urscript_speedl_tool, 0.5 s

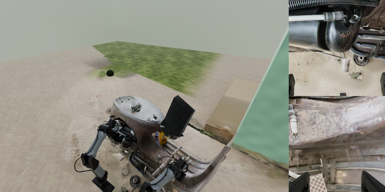R 277 1091 594, 35 87 36, 72 0 -69, 59. L -247 964 859, 28 88 39, 82 -1 -57, 98. Camera 1273, 0 51 86, 100 0 0

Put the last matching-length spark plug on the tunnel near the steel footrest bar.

speedl(in_tool([-0.006, 0.019, -0.024, 0.00, 0.01, 0.01]), a=5) # right
rq_move(100) # right
speedl(in_tool([0.000, 0.000, 0.000, 0.00, 0.00, 0.00]), a=5) # left
rq_move(0) # left
